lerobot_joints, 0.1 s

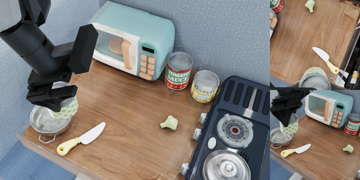R joints 26 90 69 -70 23 94, 253 93 122, 15 -36 -92, -93 -38 -1, 63. Camera 18 -218 623, 52 28 -81, 47 -88 0
{"j1.pos": 25.9, "j2.pos": 89.9, "j3.pos": 69.4, "j4.pos": -70.5, "j5.pos": 23.3, "j6.pos": 94.2, "grip.pos": 86}

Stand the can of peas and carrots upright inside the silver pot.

{"j1.pos": 31.6, "j2.pos": 93.9, "j3.pos": 72.4, "j4.pos": -76.2, "j5.pos": 23.5, "j6.pos": 107.5, "grip.pos": 31}
